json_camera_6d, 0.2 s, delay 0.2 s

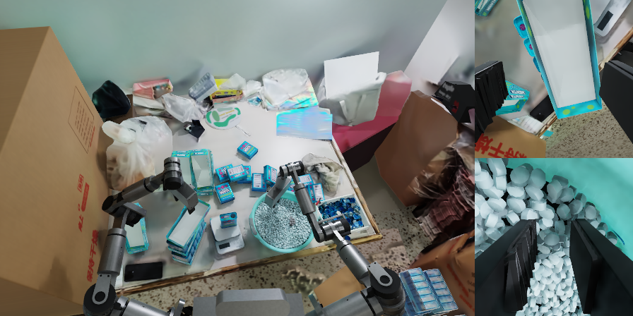R 186 221 1434, -2 56 83, 65 -62 44, 24. L -212 184 1156, -2 57 82, 73 57 -38, 72. Camera 1398, 1 -57 -82
{"right": {"position": [0.186, 0.221, 1.434], "rotation": [-0.760, -0.545, 0.354, 0.650, -0.622, 0.437], "gripper": 0.024}, "left": {"position": [-0.212, 0.184, 1.156], "rotation": [0.684, -0.595, 0.422, 0.730, 0.570, -0.378], "gripper": 0.072}}

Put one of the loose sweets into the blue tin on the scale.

{"right": {"position": [0.186, 0.223, 1.438], "rotation": [-0.760, -0.543, 0.357, 0.650, -0.620, 0.439], "gripper": 0.023}, "left": {"position": [-0.212, 0.184, 1.156], "rotation": [0.684, -0.595, 0.422, 0.730, 0.570, -0.378], "gripper": 0.072}}
